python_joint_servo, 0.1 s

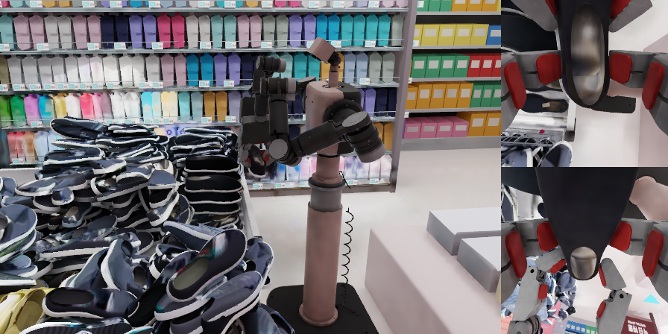R joints -16 108 -148 96 64 -110 -4, 325 -23 392, 9 32 -94, -97 -18 -16, 40. L joints -149 -108 133 -107 -60 119 -10, 316 30 385, -1 -48 -88, -100 -7 4, 32. Camera 525 1774 1015, -10 -93 -34, -99 10 0
right.servo_j([-0.285, 1.893, -2.586, 1.678, 1.124, -1.924, -0.063])
right.gripper.move(0.040)
left.servo_j([-2.607, -1.880, 2.324, -1.861, -1.041, 2.078, -0.178])
left.gripper.move(0.032)

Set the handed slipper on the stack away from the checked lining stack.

right.servo_j([-0.289, 1.892, -2.590, 1.680, 1.121, -1.922, -0.062])
right.gripper.move(0.002)
left.servo_j([-2.611, -1.881, 2.328, -1.850, -1.038, 2.083, -0.188])
left.gripper.move(0.002)
